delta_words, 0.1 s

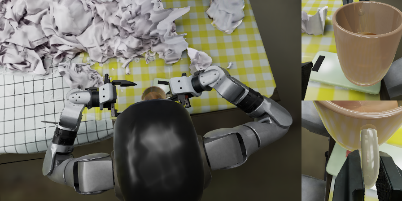R 59 645 138, -71 68 -19, -22 4 98, 10. L -50 616 131, 96 28 9, 10 -1 -99, 82. Camera 755, 0 98 20, 100 0 0

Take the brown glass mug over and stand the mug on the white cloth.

R left 2 up 4 away 5 tipaway 1 cw 1 tipleft 1 close 10 L right 7 up 4 tipaway 1 cw 2 tipright 1
